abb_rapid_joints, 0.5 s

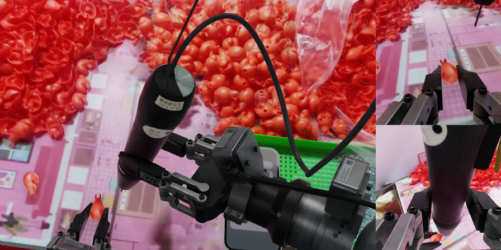R joints -11 43 -32 104 73 -21 -16, 515 83 162, 35 90 -28, 88 -41 -23, 38. L joints 43 -39 33 -127 -59 9 -61, 475 128 16, 89 -8 -45, -10 -100 -1, 18. Camera 291 49 704, 43 -3 -90, 13 -99 10
T_ROB_R: MoveAbsJ [-11.1,43.3,-32.2,103.8,72.8,-20.9,-15.6], vmax, fine, tool0;
T_ROB_R: g_MoveTo 37.7;
T_ROB_L: MoveAbsJ [43.4,-38.8,32.8,-127.3,-59.3,9.5,-61.3], vmax, fine, tool0;
T_ROB_L: g_MoveTo 17.7;

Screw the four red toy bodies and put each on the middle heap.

T_ROB_R: MoveAbsJ [-1.8,36.6,-31.1,92.6,66.6,-23.4,-33.7], vmax, fine, tool0;
T_ROB_R: g_MoveTo 0.0;
T_ROB_L: MoveAbsJ [32.4,-54.4,28.1,-120.2,-66.0,22.2,-65.6], vmax, fine, tool0;
T_ROB_L: g_MoveTo 0.0;
